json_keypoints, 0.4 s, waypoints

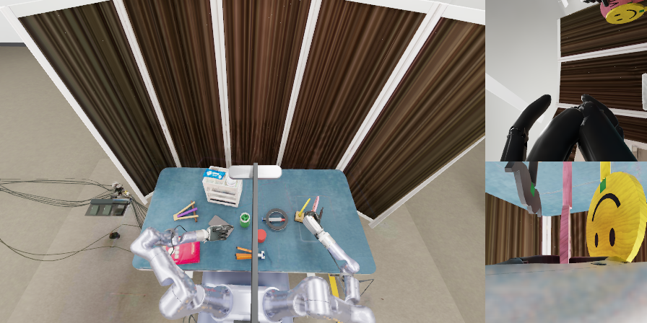R 435 -366 205, 81 -39 -44, 43 90 -1, 6, tips -10 100 104, -30 104 136, -31 74 86, -43 74 67, -58 71 57. L 347 94 165, 34 -80 49, 45 -32 -83, 33, tips 21 94 119, 44 119 142, 34 77 77, 47 83 63, 62 81 51. Camera -63 18 1289, 62 2 -79, 3 -100 0
{"right": {"points": [338.6, -319.1, 258.2, 429.7, -378.3, 205.5, 441.1, -354.5, 205.2], "thumb": [-10.5, 99.6, 104.3], "index": [-30.1, 104.3, 136.3], "middle": [-31.1, 74.1, 86.0], "ring": [-42.6, 74.4, 67.1], "little": [-58.5, 71.3, 57.2]}, "left": {"points": [305.5, 189.7, 106.0, 358.8, 85.4, 143.1, 334.9, 102.6, 187.5], "thumb": [20.5, 94.5, 119.1], "index": [44.5, 118.7, 142.5], "middle": [33.7, 76.9, 77.0], "ring": [46.7, 83.4, 62.7], "little": [61.5, 80.9, 51.3]}}

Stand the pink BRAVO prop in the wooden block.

{"right": {"points": [341.8, -318.4, 247.4, 434.4, -374.8, 194.9, 443.2, -356.8, 194.8], "thumb": [-10.5, 99.6, 104.4], "index": [-30.0, 104.0, 136.2]}, "left": {"points": [305.7, 189.6, 106.2, 360.1, 84.5, 141.4, 334.0, 103.2, 189.7], "thumb": [20.4, 94.6, 118.8], "index": [44.4, 118.1, 142.3]}}
